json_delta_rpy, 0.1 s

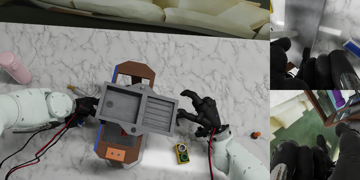R 472 -166 197, 6 98 17, -95 11 -29, 39, tips 8 -124 191, 9 -170 188, -10 -138 116, 10 -132 107, 20 -121 92. L 420 117 91, -25 -89 -37, 52 20 -83, 40, tips -9 130 194, -5 180 199, -10 135 108, 3 134 100, 19 124 93. Camera 168 -31 1122, 34 3 -94, 8 -100 0

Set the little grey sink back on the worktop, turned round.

{"right": {"position": {"x": -4.9, "y": -3.5, "z": 10.1}, "rotation": {"roll": -2.5, "pitch": -1.5, "yaw": 2.2}, "grip": 0.45}, "left": {"position": {"x": 3.8, "y": 4.3, "z": -2.1}, "rotation": {"roll": 2.2, "pitch": -1.9, "yaw": -2.6}, "grip": 0.44}}
